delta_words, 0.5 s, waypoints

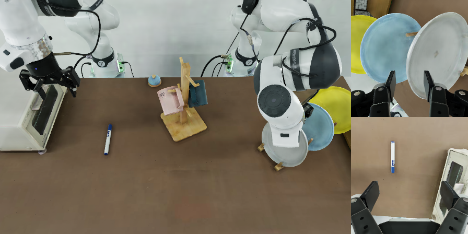R -353 577 499, 1 100 -3, -100 1 -10, 88. L 408 674 459, 55 77 33, -66 64 -39, 42. Camera 892, 1 81 59, 100 -1 0

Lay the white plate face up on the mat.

L right 18 down 21 away 10 tipaway 1 tipright 1 close 1
